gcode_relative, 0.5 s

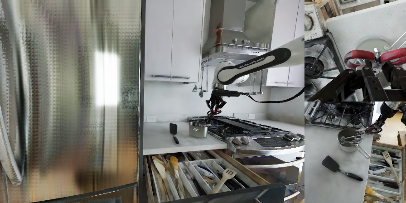R 497 38 249, 21 -10 -97, 41 91 0, 22. Camera -57 720 380, 94 -34 -9, -33 -94 3

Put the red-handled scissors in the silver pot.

G91 G1 X43.5 Y1.5 Z-3.5 A0.0 B0.0 C-2.9 S0.0
